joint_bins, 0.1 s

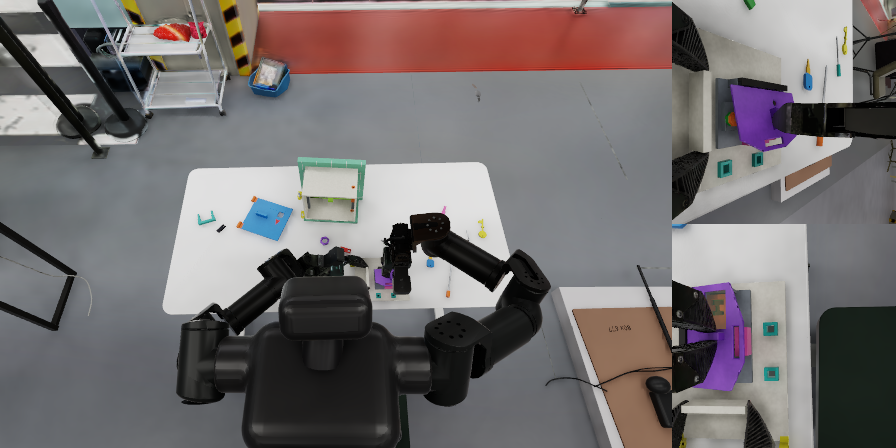R joints -54 -54 70 -105 34 -42 79, 356 -198 54, 0 -1 -100, -2 100 -1, 8. L joints -21 22 -50 -91 5 17 -46, 360 -127 13, 2 -86 -51, -100 -2 0, 70. Camera -122 -30 1256, 49 1 -87, 1 -100 -1

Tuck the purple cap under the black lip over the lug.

127 129 128 130 128 127 128 0 128 128 128 128 128 128 128 78
